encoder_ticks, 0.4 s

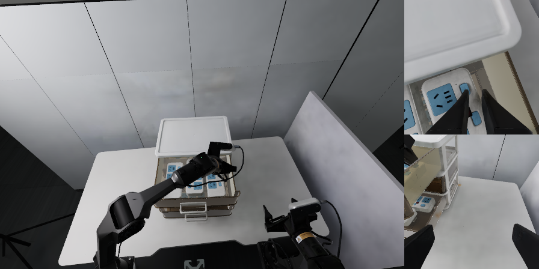R joints 3 -1 -29 0 63 -8, 108 -304 267, 89 5 -46, 11 -99 9, 100. L joints -60 115 -110 16 59 -46, 301 -125 246, 46 -34 -82, -37 -91 17, 16. Camera -118 -29 920, 67 -4 -74, -9 -100 -3
2077,2038,1717,2047,2760,1957,100,1368,3358,792,2230,2718,1521,16

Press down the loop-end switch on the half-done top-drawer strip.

2077,2038,1717,2047,2760,1957,100,1373,3354,776,2226,2716,1519,14
